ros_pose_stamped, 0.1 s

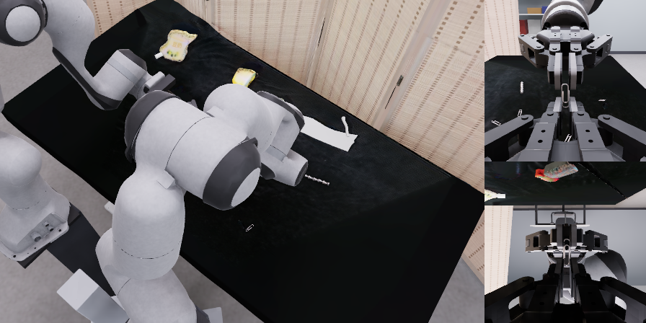R 438 -15 189, 0 99 -17, -100 0 0, 7. L 438 8 154, 0 -98 -18, -100 0 0, 7. Camera -70 -540 1130, 43 33 -84, 60 -80 0
right_pose: {position: {x: 0.4384, y: -0.0153, z: 0.1890}, orientation: {x: -0.541, y: 0.542, z: 0.455, w: 0.454}}
right_gripper: {position: 0.0067}
left_pose: {position: {x: 0.4383, y: 0.0083, z: 0.1544}, orientation: {x: 0.543, y: -0.542, z: 0.452, w: 0.455}}
left_gripper: {position: 0.0066}

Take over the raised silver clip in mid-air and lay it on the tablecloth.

right_pose: {position: {x: 0.4385, y: -0.0152, z: 0.1891}, orientation: {x: -0.541, y: 0.542, z: 0.455, w: 0.454}}
right_gripper: {position: 0.0267}
left_pose: {position: {x: 0.4382, y: 0.0083, z: 0.1544}, orientation: {x: 0.543, y: -0.542, z: 0.451, w: 0.456}}
left_gripper: {position: 0.0000}
